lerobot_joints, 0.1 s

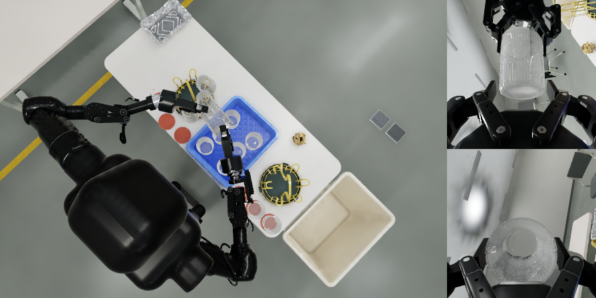R joints 23 -34 34 97 -50 5 34, 363 3 403, 51 83 23, 22 14 -97, 80. L joints 2 44 -53 -111 64 -9 -26, 356 75 413, 54 -84 -8, 10 16 -98, 78. Camera 211 -150 1388, 9 9 -99, 72 -70 0
{"right_j1.pos": 22.6, "right_j2.pos": -33.6, "right_j3.pos": 34.5, "right_j4.pos": 97.4, "right_j5.pos": -49.6, "right_j6.pos": 4.7, "right_j7.pos": 33.6, "right_grip.pos": 92, "left_j1.pos": 2.0, "left_j2.pos": 44.3, "left_j3.pos": -52.8, "left_j4.pos": -110.7, "left_j5.pos": 64.2, "left_j6.pos": -8.8, "left_j7.pos": -25.5, "left_grip.pos": 89}

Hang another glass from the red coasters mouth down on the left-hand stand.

{"right_j1.pos": 22.6, "right_j2.pos": -33.6, "right_j3.pos": 34.5, "right_j4.pos": 97.4, "right_j5.pos": -49.6, "right_j6.pos": 4.7, "right_j7.pos": 33.6, "right_grip.pos": 68, "left_j1.pos": 0.8, "left_j2.pos": 42.9, "left_j3.pos": -52.3, "left_j4.pos": -110.5, "left_j5.pos": 64.5, "left_j6.pos": -8.7, "left_j7.pos": -24.0, "left_grip.pos": 89}
